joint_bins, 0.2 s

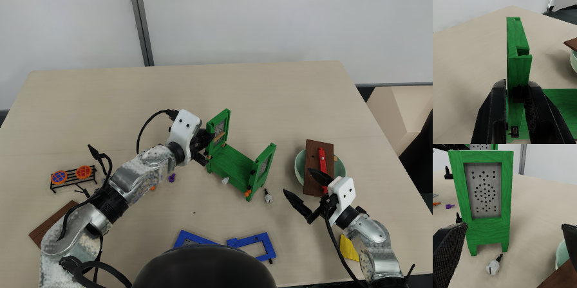R joints -16 -55 10 14 55 -9 42, 350 -204 121, 77 64 -6, 64 -77 0, 82. L joints -76 40 -57 25 -72 18 -3, 454 -2 171, 73 -64 -26, -66 -75 2, 14. Camera 19 2 671, 63 -3 -78, -2 -100 2

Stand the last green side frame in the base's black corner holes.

128 128 128 128 128 128 128 255 128 128 128 128 128 128 128 0
